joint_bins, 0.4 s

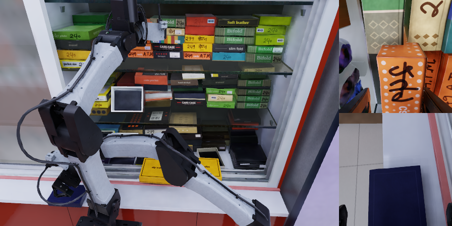R joints 78 148 136 -37 -8 -10, 110 413 81, -1 65 -76, 100 2 0, 97. L joints -15 81 110 -25 -20 91, 400 183 565, 100 8 5, 5 1 -100, 49. Camera -383 -9 664, 87 9 -49, 11 -99 0

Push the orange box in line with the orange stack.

128 127 119 135 127 127 255 115 106 107 126 116 129 130
